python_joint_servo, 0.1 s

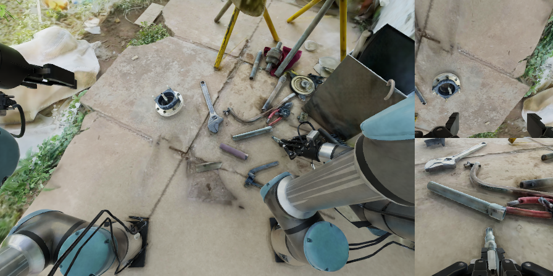R joints 27 -87 156 -143 -47 68, 376 -341 18, 51 49 -71, 69 -72 0, 14. L joints 73 -126 113 -102 -83 -15, 371 365 408, 44 0 -90, 1 100 0, 88. Camera 60 21 782, 41 -4 -91, -2 -100 3
right.servo_j([0.480, -1.510, 2.717, -2.500, -0.822, 1.178])
right.gripper.move(0.014)
left.servo_j([1.266, -2.193, 1.967, -1.781, -1.442, -0.262])
left.gripper.move(0.088)

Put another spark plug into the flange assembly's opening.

right.servo_j([0.501, -1.556, 2.709, -2.480, -0.847, 1.216])
right.gripper.move(0.000)
